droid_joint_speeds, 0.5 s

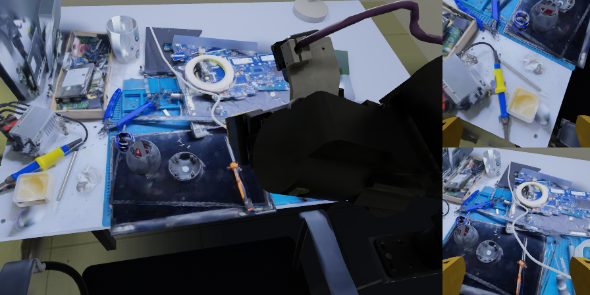R joints 87 90 86 -62 55 61, 153 -141 275, 83 19 -53, 23 -97 2, 76. L joints -22 78 62 -49 32 33, 252 273 181, 14 -63 -77, -90 -40 16, 82. Camera -77 -12 572, 52 -16 -84, -17 -98 9

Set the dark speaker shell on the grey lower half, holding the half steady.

[0.01, 0.13, -0.37, 0.59, 0.05, -0.08, 0.19, -0.15, 0.26, 0.05, 0.17, 0.15, 0.21, 0.12]
